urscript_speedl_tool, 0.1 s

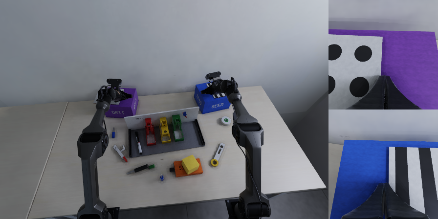R 257 743 728, -18 76 63, 96 1 26, 0. L -282 743 694, 6 76 64, 100 -1 -8, 0. Camera 874, -2 79 62, 100 3 0

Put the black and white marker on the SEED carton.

speedl(in_tool([0.023, -0.013, -0.031, 0.00, 0.00, 0.00]), a=5) # right
rq_move(255) # right
speedl(in_tool([0.022, 0.014, -0.029, 0.00, 0.00, 0.00]), a=5) # left
rq_move(255) # left
